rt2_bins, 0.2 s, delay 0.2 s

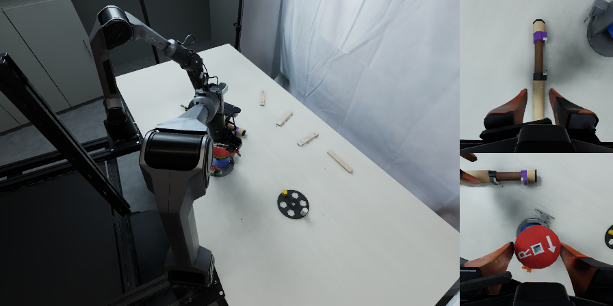R 248 -10 112, 17 9 -98, 41 -91 -1, 82. L 333 202 46, 16 -29 -94, -89 -45 -1, 38. Camera 14 -423 688, 33 51 -79, 84 -54 1

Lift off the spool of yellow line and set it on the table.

0 133 105 120 128 129 125 151 128 128 128 128 128 128 155
